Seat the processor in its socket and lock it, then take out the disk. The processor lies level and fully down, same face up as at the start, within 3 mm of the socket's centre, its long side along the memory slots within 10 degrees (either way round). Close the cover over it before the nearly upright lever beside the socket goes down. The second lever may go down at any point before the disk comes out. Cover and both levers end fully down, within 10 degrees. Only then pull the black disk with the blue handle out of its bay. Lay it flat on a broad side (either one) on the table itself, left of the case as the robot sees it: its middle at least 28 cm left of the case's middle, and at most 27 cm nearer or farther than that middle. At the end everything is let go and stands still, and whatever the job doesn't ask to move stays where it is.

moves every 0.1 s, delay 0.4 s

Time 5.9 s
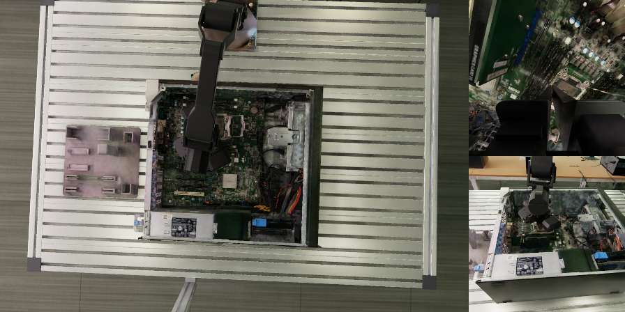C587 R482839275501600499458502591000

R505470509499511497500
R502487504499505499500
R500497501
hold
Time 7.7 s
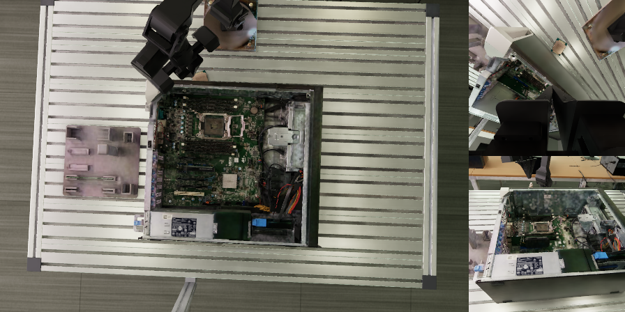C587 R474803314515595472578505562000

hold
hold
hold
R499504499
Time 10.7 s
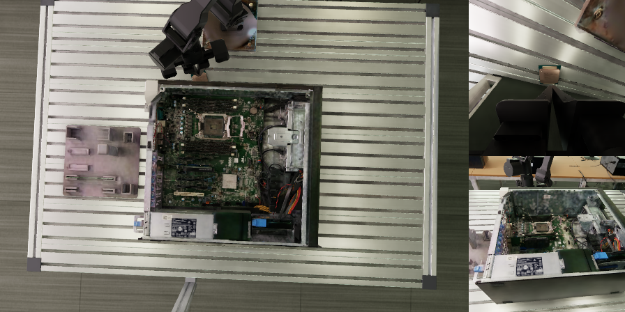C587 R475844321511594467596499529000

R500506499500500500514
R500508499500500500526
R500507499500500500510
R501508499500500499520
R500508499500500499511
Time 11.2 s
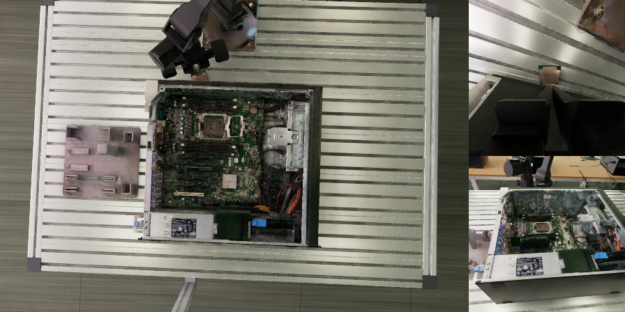C587 R475844321511594467596499529009

R500505500500500500506
R500504499500500500512
R500505499500500500516
R500505500
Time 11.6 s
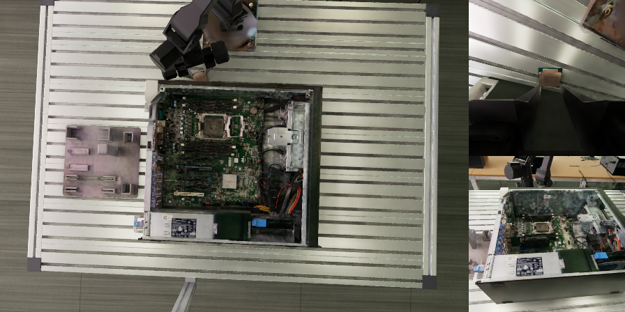C587 R475847321511594467596499529039

R500505500500500500504
R501505500500500500507
R501505500
R500505500
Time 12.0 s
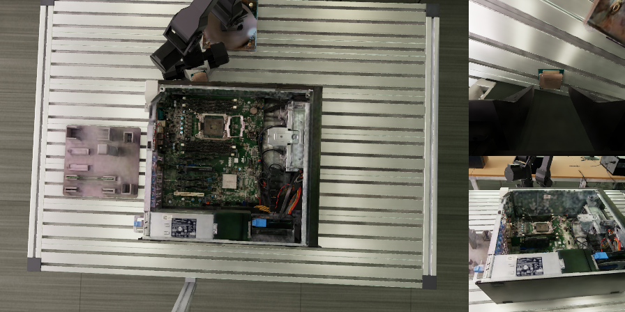C587 R475849320511594467596499530057

R500505500
R500504500
R500505501
R500505501
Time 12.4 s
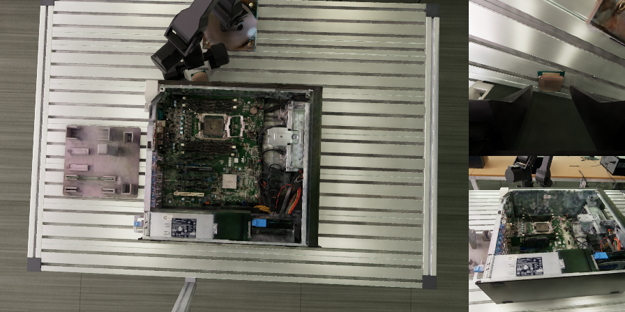C587 R475851320511594466596500529061

R500505500
R501506500
R500506500
R500503500
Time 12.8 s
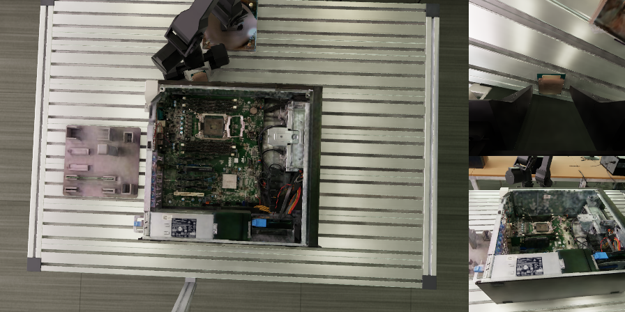C587 R475852320511594466596500529061

hold
hold
hold
hold
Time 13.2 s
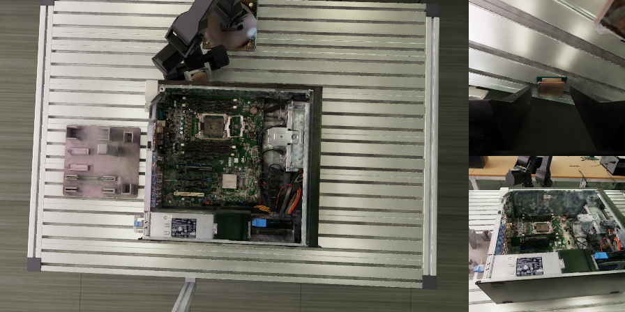C587 R475854320511594466596500529061

R500501501501500500495
R500501501501500500495
R500501500501501500490
R501501500500500499490
R500501500500500500490
R500500500500500500490
R500500500500500500495
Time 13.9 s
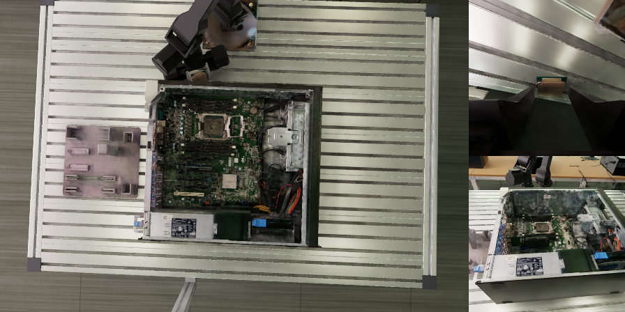C587 R475854320511594467596499529052

R500500499500500500490
R499500500500500500495
R500500500500500500495
R500496500500500500495
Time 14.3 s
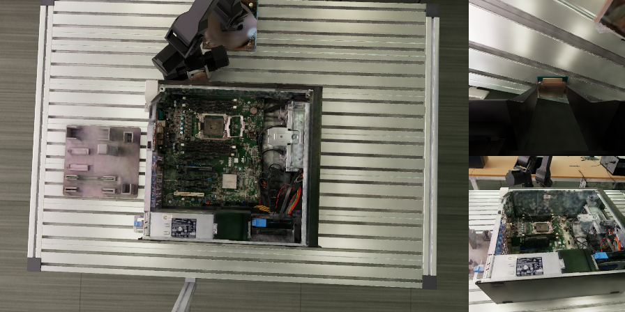C587 R475854320511594467596499529043

R500492501500500500505
R500488503
R500487506
R500492504
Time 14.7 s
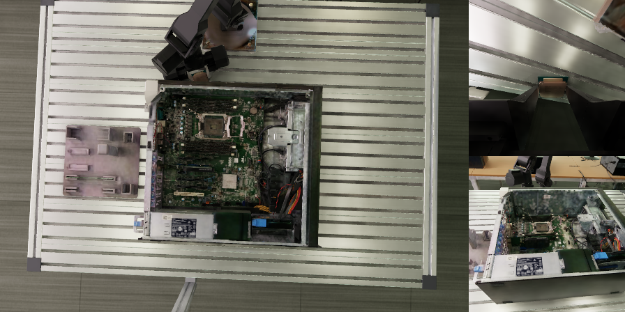C587 R475854320511594467596499529042

R500492505
R500489506
R500491505
R499496501
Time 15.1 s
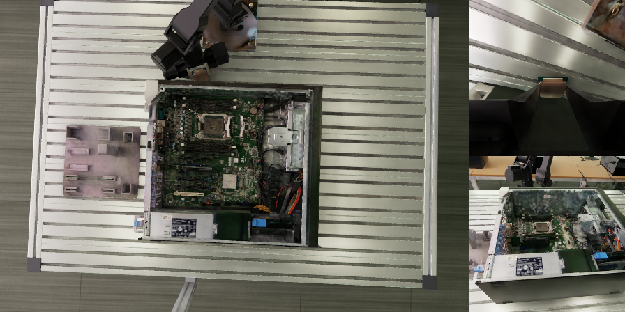C587 R475850321511594467596499529042

hold
hold
hold
R500494500
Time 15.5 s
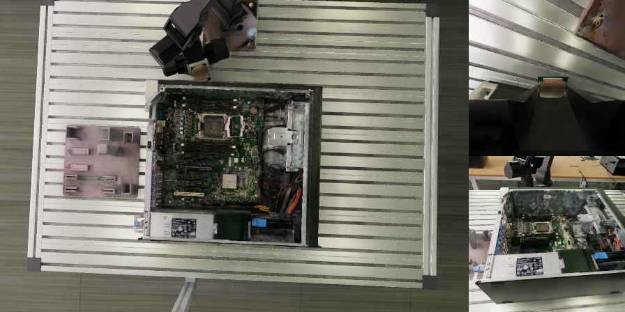C587 R475847323511594467596499529042

R500487500
R500484500
R500485501
R500485501
R500486501
R501487500
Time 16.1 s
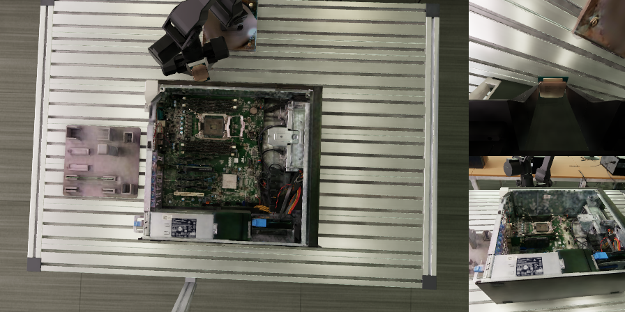C587 R475843323511594467596499529042

R501486500
R500485501
R500484501
R500485501
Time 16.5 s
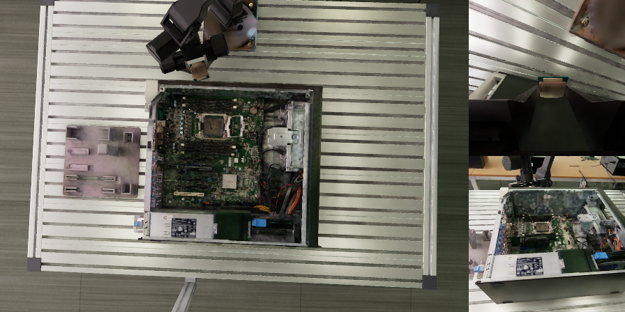C587 R475838323511594467596499529042

R501487500
R500487500
R500485500499499501500
R500485501
